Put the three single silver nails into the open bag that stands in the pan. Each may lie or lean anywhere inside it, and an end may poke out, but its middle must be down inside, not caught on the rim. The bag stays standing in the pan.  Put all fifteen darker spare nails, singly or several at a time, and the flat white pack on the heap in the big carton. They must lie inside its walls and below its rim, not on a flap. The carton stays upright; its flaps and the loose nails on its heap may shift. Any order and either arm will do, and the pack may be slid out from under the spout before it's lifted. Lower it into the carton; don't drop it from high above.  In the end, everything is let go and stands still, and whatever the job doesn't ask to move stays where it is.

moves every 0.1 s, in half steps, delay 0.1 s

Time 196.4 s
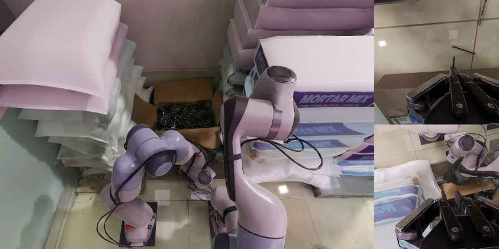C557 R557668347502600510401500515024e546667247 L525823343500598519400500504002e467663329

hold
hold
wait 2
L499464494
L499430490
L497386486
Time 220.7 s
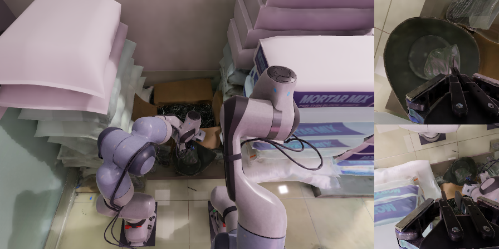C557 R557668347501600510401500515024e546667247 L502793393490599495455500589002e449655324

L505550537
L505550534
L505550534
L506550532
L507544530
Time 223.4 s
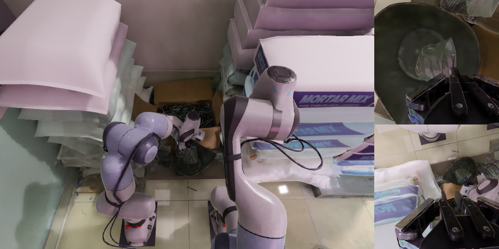C557 R557668347501600510401500515024e546667247 L503801399491599495455500589002e449660334

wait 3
L502504501
L503508502
L503514502
L506518502
L505522503
L505526503
L506526506
L506528506
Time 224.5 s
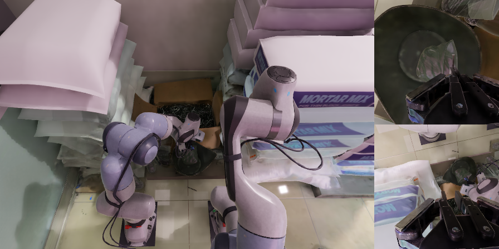C557 R557668347501600510401500515024e546667247 L502802398490599495455500589002e449660334

L507526507
L509524508
L511524509499502497514
L511522509499502497506
L511520509499500497505
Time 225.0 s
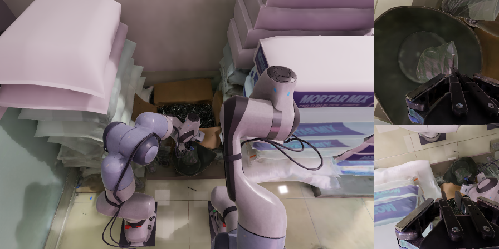C557 R557668347501600510401500515024e546667247 L502803397490599495455500589008e449660334

L509514508501500498493
L508506510
L506500509
L503488507
L501480503
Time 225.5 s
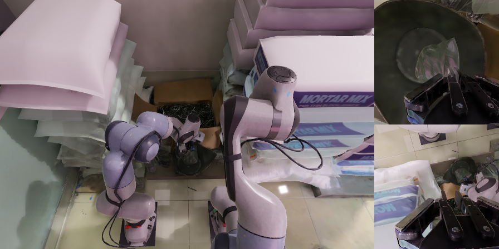C557 R557668347501600510401500515024e546667247 L503806398491599495455500589008e450662337

L497460498
L494444494
L493432481
L493424470
L494432454499488502519
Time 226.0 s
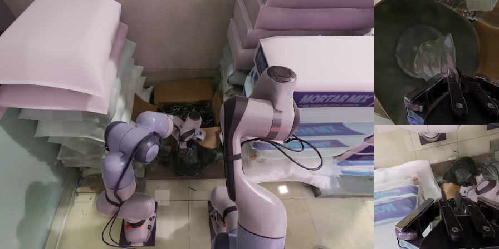C557 R557668347501600510401500515024e546667247 L505801400491600497455499589008e450661335

L492442442498474503519
L489460431500460504518
L488472426500452507505
L492478424500448507500
L493480422500448507500
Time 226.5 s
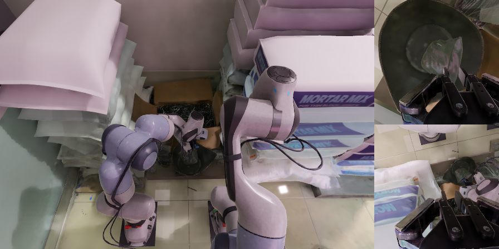C557 R557668347501600510401500515024e546667247 L507795395490599496438497578027e450657328

L493480425500446507500
L492480426499446509500
L491480425499446509500
L492480426499446509500
L492480426497446508500
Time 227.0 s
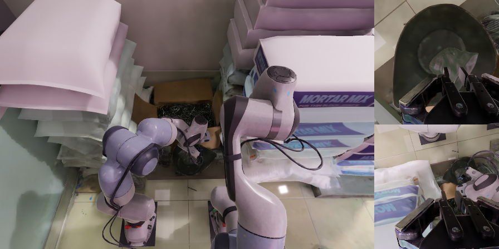C557 R557668347501600510401500515024e546667247 L509795385488599493415493553027e452656324

L491480428497446508500
L491478428497446508500
L490480430497446508500
L491480428497446508500
L490480427497446508500
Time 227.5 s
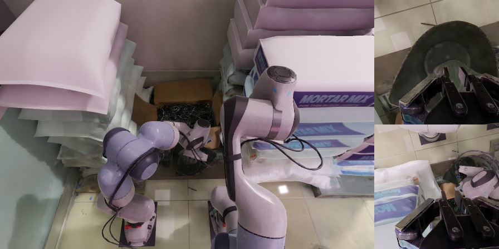C557 R557668347501600510401500515024e546667247 L512794376487598487403490521027e453655321

L490480427497446508500
L490480427496446507500
L491480428496446507500
L490482430496446507500
L490484430496446507500
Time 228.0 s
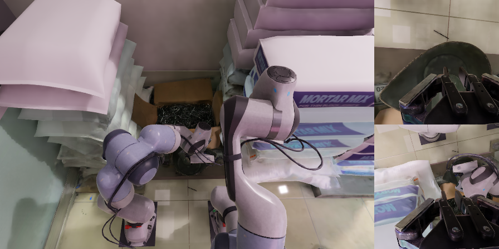C557 R557668347501600510401500515024e546667247 L514794366489598481402486487027e453654318

L490488430493446507500
L490490430493446507500
L490492430494446506500
L489496431494446506500
L491498433495446504500
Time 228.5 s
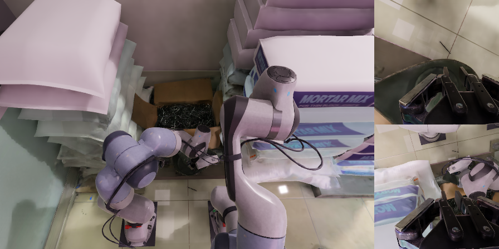C557 R557668347501600510401500515024e546667247 L517794357493596473413481455027e453653315

L490502437495446504500
L493506441496446502500
L492526438510460504500
L494544435522474502500
L492546434525486502500
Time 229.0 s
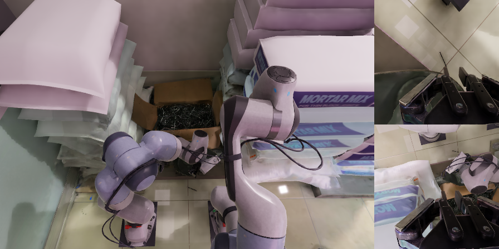C557 R557668347501600510401500515024e546667247 L519798348499596471431478431027e454653314

L487560442528494504500
L480572461532498506500
L481582474532498506500
L485594479528498504500
L486602481524498503500
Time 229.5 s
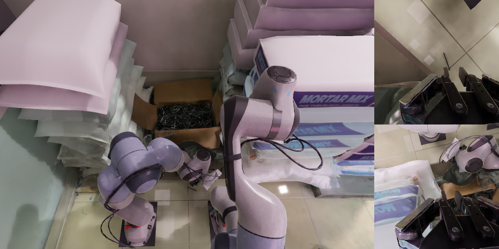C557 R557668347501600510401500515024e546667247 L520810340498600492434493426027e459654314

L485598486519500503500
L486596489511500502500
L493584496
L497570501
L498560506
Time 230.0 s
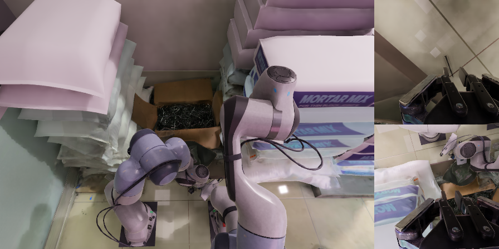C557 R557668347501600510401500515024e546667247 L518828338496600503433500425027e473663322

L497550505
L496540502
L497532501
L498518499
L498512499
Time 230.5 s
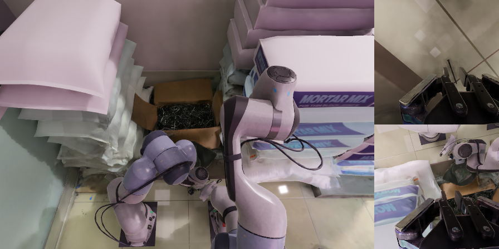C557 R557668347501600510401500515024e546667247 L518837339496600503433500426027e482670324

L497510498
L496512500
L495516497
L495518497e523514491
L496512495
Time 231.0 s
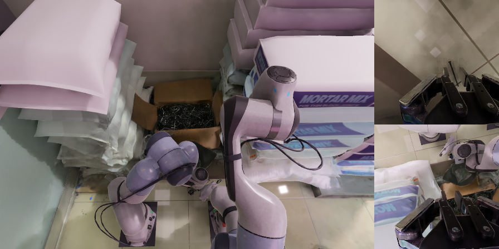C557 R557668347501600510401500515024e546667247 L518840339496600504433500426027e485673324

L498506496
L497500498
L497498501
L494496501
L496496500
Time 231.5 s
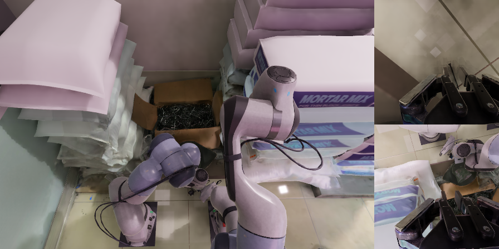C557 R557668347501600510401500515024e546667247 L518842339496600504433500425027e487674324

L494496498
L493496496
L493496493
L493496493
L494496494
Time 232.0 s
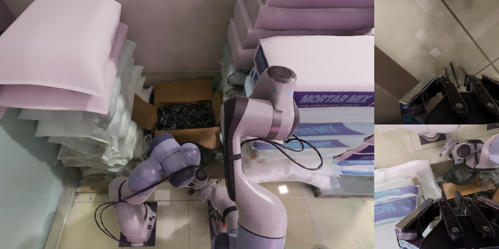C557 R557668347501600510401500515024e546667247 L518842339496600503434500425027e487674324

L497496498
L498496499
L500494500
L501494503
L501494503
L501494503
L502494501
L500496500
L500496500
hold
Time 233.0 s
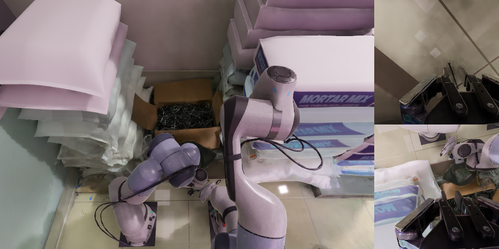C557 R557668347501600510401500515024e546667247 L518841339496600503434500425027e487674323

hold
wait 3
L499506502
L500512504
L500516504
L501518503
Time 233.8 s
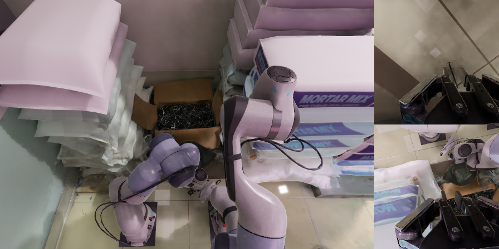C557 R557668347501600510401500515024e546667247 L517841339496600503434500425027e487674323

L502520501
L503522499
L503524499
L503526499
L503528499
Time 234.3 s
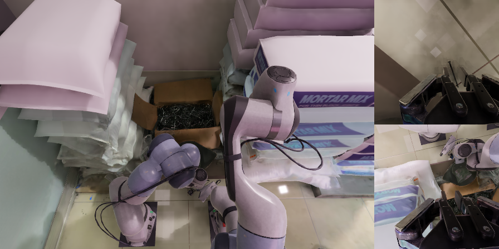C557 R557668347501600510401500515024e546667247 L517841339496600504433500425027e487674323

L503530499
L506530499
L506528499
L507526500
L509526501
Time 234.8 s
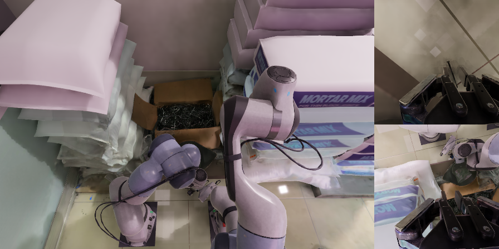C557 R557668347501600510401500515024e546667247 L517842339496600504433500426027e488674323

L509524501
L508524503
L508520503
L508512503
L506504502
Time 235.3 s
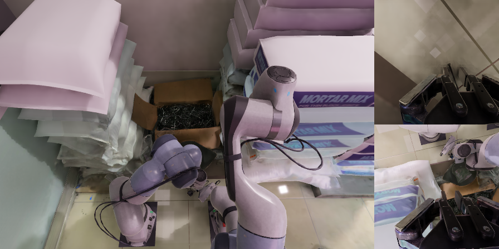C557 R557668347501600510401500515024e546667247 L517844339496600503433500426027e490677324

L504504500
L501504498
L500500500
hold
L500498500
L498496499
L498494499
L498492499
L498492499
L497492498500500500472
L497492498499498502472
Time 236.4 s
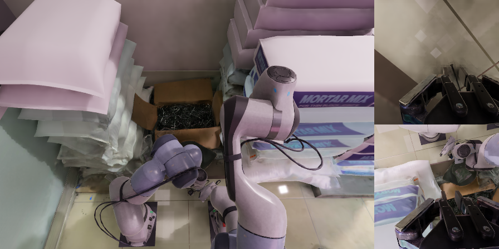C557 R557668347501600510401500515024e546667247 L518844339497600504433500426027e490677324

L500500500500500500500
L500500500500500500517
L500500500500500500524
L498500499500500500523
L495500497500500500510
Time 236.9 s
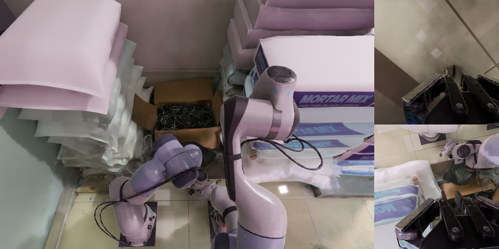C557 R557668347501600510401500515024e546667247 L519844340497600504433501425021e490677324

L493498496
L493500496
L493500496
L493500496
L493500496
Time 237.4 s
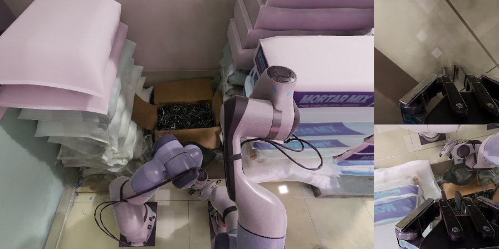C557 R557668347501600510401500515024e546667247 L519844340497600504433501426026e490677323

L493498496499498502474
L493498496498498503474
L493498496498498503475
L500500500500500500500
L500500500500500500505
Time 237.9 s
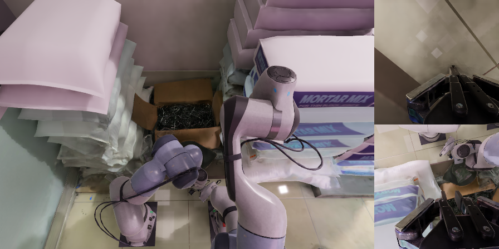C557 R557668347501600510401500515024e546667247 L519844340497600504433501426002e490677323

L500500500500500500505
L500500500500500500505
hold
hold
L498500499499500502493
L498500499500498504493
